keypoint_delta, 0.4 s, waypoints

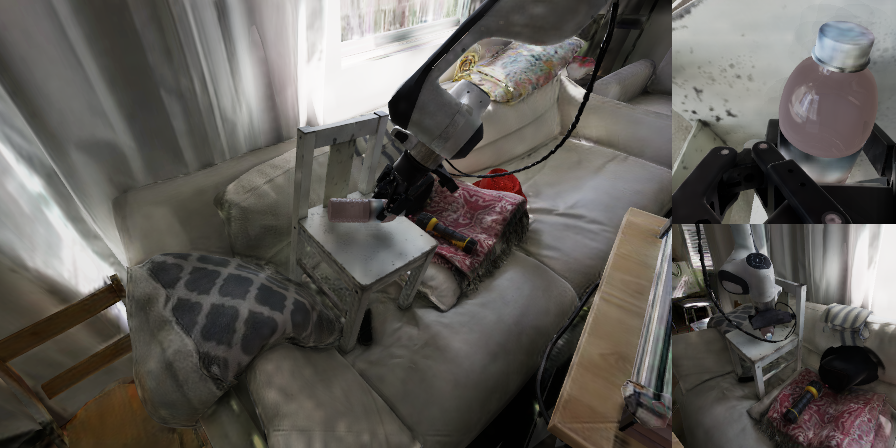R 85 540 657, -54 84 -3, 16 6 -98, 59. Camera 892, -3 67 75, 100 4 0

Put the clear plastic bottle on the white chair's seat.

R497517504507502468494499542
